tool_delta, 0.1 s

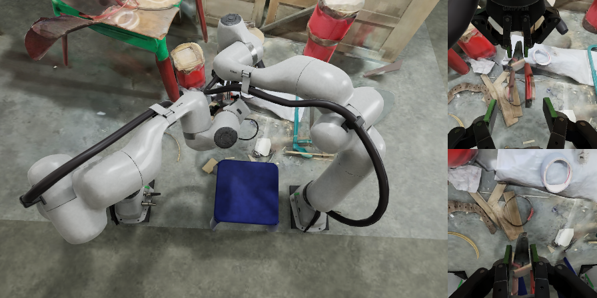R 33 978 662, -1 100 -6, 100 0 -5, 32. L 29 938 535, 3 71 71, 100 0 -4, 71. Camera 1274, 2 94 35, 100 -2 0

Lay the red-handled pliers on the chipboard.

R500500500500500500468 L499500501500500500499
